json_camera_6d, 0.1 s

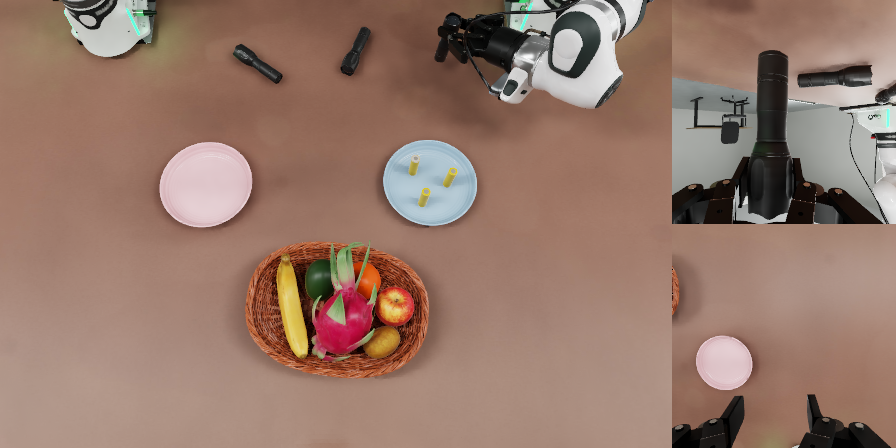R -508 -141 634, 1 28 96, -100 0 1, 58. L 240 -416 1096, -69 -51 52, -69 67 -27, 38. Camera 1050, -2 -33 -94
{"right": {"position": [-0.508, -0.141, 0.634], "rotation": [-0.005, 0.960, -0.281, -1.000, -0.001, 0.015], "gripper": 0.058}, "left": {"position": [0.240, -0.416, 1.096], "rotation": [0.204, 0.546, 0.812, -0.694, 0.666, -0.273], "gripper": 0.038}}

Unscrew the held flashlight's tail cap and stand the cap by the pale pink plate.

{"right": {"position": [-0.471, -0.159, 0.642], "rotation": [-0.030, 0.954, -0.298, -0.999, -0.023, 0.029], "gripper": 0.058}, "left": {"position": [0.240, -0.416, 1.080], "rotation": [0.109, 0.625, 0.773, -0.718, 0.587, -0.374], "gripper": 0.000}}
